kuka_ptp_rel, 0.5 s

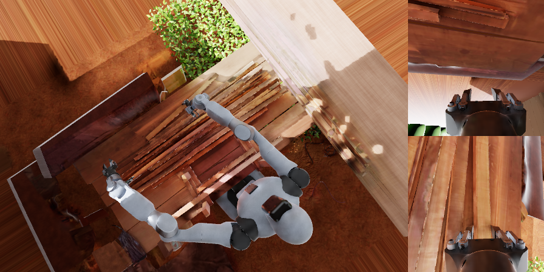R joints -163 -91 92 9 38 1 -50, 805 -78 20, 43 25 -87, 89 1 45, 38. L joints 144 48 -74 -33 59 -23 -13, 815 560 197, 76 8 -65, -11 99 -1, 46. Camera 377 91 1531, 10 -9 -99, -67 -74 -1

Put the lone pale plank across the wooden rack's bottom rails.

R: PTP_REL {A1 3.37, A2 3.51, A3 0.11, A4 7.98, A5 0.17, A6 -3.46, A7 0.90}
R: GRIP(0.0)
L: GRIP(45.6)
